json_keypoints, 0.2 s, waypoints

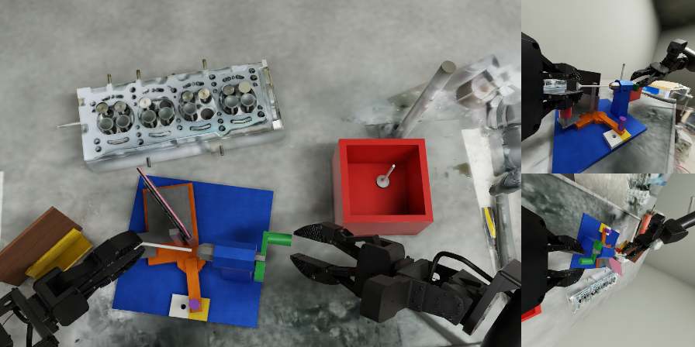R 315 -64 145, 44 76 -48, 86 -20 47, 34. L 345 203 128, 58 -79 -20, -26 6 -96, 22. Camera 156 16 993, 32 -3 -95, -9 -100 0
{"right": {"points": [262.3, -154.9, 202.7, 292.0, -58.4, 132.6, 338.1, -69.1, 157.8]}, "left": {"points": [275.1, 297.6, 152.6, 339.7, 204.4, 107.9, 350.5, 202.0, 148.4]}}

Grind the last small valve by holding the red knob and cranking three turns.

{"right": {"points": [269.2, -141.9, 196.6, 298.6, -45.2, 126.5, 345.0, -55.9, 151.9]}, "left": {"points": [273.5, 295.0, 153.8, 341.5, 201.4, 120.4, 346.7, 200.4, 139.7]}}
